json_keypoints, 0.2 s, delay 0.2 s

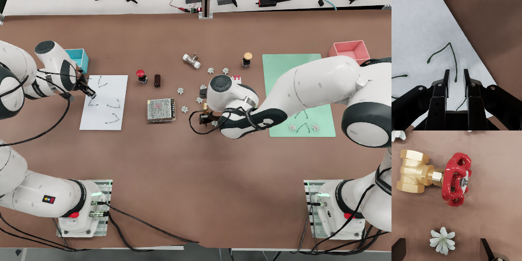R 333 -37 14, 0 0 -100, 16 -99 0, 88. L 476 560 36, 0 0 -100, 58 82 0, 23. Camera -53 25 1032, 33 3 -94, 0 -100 -3
{"right": {"points": [333.5, -37.5, 134.0, 324.5, 15.7, 14.0, 342.1, -90.6, 13.9]}, "left": {"points": [476.3, 560.0, 155.5, 488.3, 577.1, 35.5, 463.8, 542.2, 35.6]}}

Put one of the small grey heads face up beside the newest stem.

{"right": {"points": [335.1, -37.8, 135.2, 326.3, 15.8, 15.4, 343.7, -90.8, 15.1]}, "left": {"points": [476.5, 559.9, 155.6, 488.3, 576.6, 35.5, 464.1, 542.3, 35.6]}}
